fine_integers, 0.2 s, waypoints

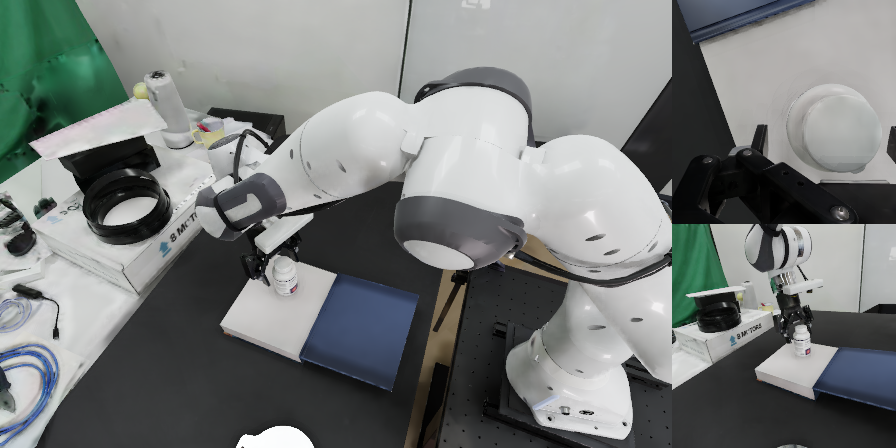R 587 -25 95, -29 11 -95, 35 94 0, 84. Camera 282 406 842, 24 -62 -75, -93 -36 0
58654,-2483,9477,-4987,-27833,-802,8382

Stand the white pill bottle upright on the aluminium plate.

57950,-2329,9677,-4991,-27836,-809,8440
